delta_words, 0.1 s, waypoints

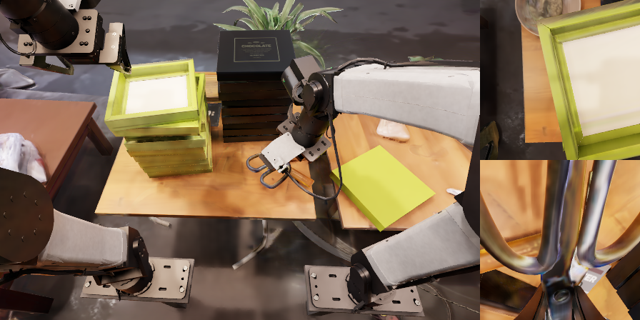R 123 479 358, -7 97 22, -64 -22 73, 20. L -245 250 372, 1 90 43, 100 -1 -1, 98. Camera 559, -1 82 58, 100 1 0

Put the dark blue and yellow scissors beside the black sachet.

R right 45 down 2 near 5 tipnear 1 cw 11 tipleft 1 close 6
